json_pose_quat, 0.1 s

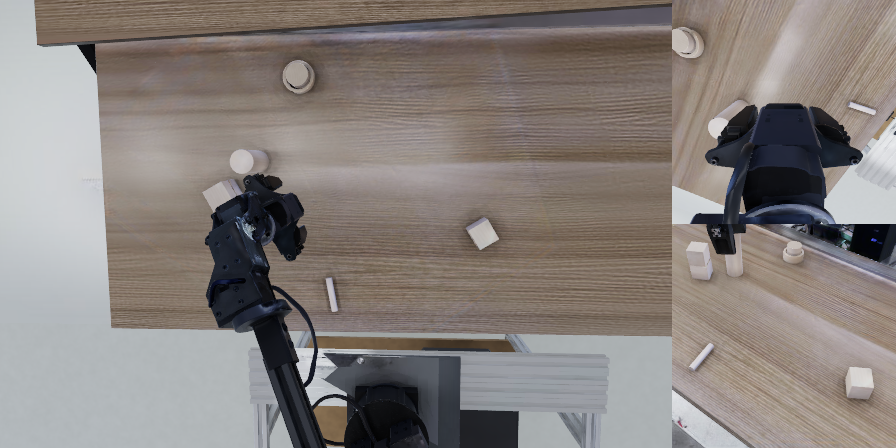R 290 117 121, 7 -12 -99, -89 -47 -1, 55. Camera 348 -3 771, -11 9 -99, -1 -100 -9
{"arm": {"position": [0.290, 0.117, 0.121], "rotation": [0.032, 0.854, -0.516, 0.063], "gripper": 0.055}}

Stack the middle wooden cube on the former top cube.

{"arm": {"position": [0.299, 0.181, 0.126], "rotation": [0.037, 0.860, -0.504, 0.070], "gripper": 0.056}}
